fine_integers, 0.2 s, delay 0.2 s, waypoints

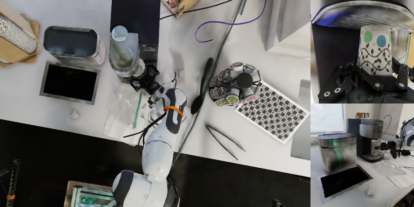R 719 33 114, 66 74 -15, -75 66 1, 78. Camera 442 -100 1526, 9 1 -100, 16 -99 1
71922,3337,11387,-7149,16053,6271,7806

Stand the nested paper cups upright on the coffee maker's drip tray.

72157,3576,10992,-7173,16283,6126,7868
